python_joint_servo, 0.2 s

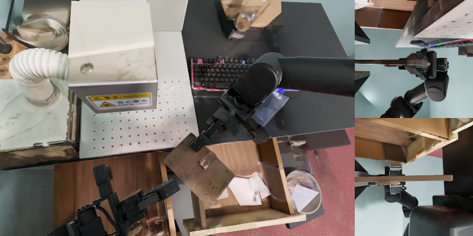R joints 112 -133 -74 -91 85 -54 -62, 202 -94 64, -60 79 -11, -6 10 99, 7. L joints 45 26 -13 -120 72 40 -35, 108 -16 46, 30 -95 4, -3 4 100, 39. Camera 157 28 497, 28 -17 -95, -14 -98 14
right.servo_j([1.956, -2.315, -1.292, -1.584, 1.484, -0.940, -1.082])
right.gripper.move(0.007)
left.servo_j([0.789, 0.454, -0.234, -2.093, 1.262, 0.703, -0.607])
left.gripper.move(0.039)

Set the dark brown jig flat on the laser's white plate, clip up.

right.servo_j([1.943, -2.353, -1.287, -1.557, 1.515, -0.949, -1.122])
right.gripper.move(0.000)
left.servo_j([0.774, 0.453, -0.250, -2.078, 1.243, 0.694, -0.651])
left.gripper.move(0.040)
